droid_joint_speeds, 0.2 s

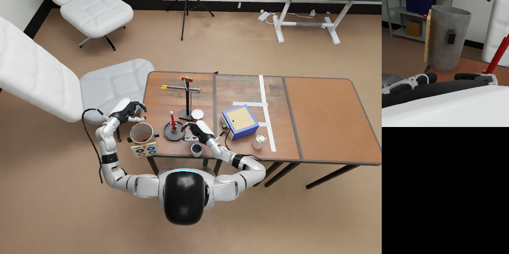R joints -26 -55 73 -13 25 -1 -26, 314 34 112, -14 95 -28, 97 18 15, 26, tips -19 115 169, -21 153 173, -20 111 95, -39 113 88, -57 125 83. L joints -6 55 18 1 -2 9 -53, 357 213 226, 10 -79 -60, 99 1 15, 23, tips 5 117 169, 5 153 171, 13 112 98, 34 115 95, 53 125 92. Camera -173 -20 1067, 49 1 -87, 4 -100 0

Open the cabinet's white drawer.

[0.00, -0.25, -0.17, -0.02, -0.32, 0.10, 0.23, 0.68, 0.000, 0.000, 0.000, 0.000, 0.000, 0.000, 0.000, 0.000, 0.000, 0.000, 0.000, 0.000, 0.000, 0.000, 0.000, -0.53, -0.08, -0.64, -0.04, 0.26, 0.22, 0.12, 0.72, 0.000, 0.000, 0.000, 0.000, 0.000, 0.000, 0.000, 0.000, 0.000, 0.000, 0.000, 0.000, 0.000, 0.000, 0.000]
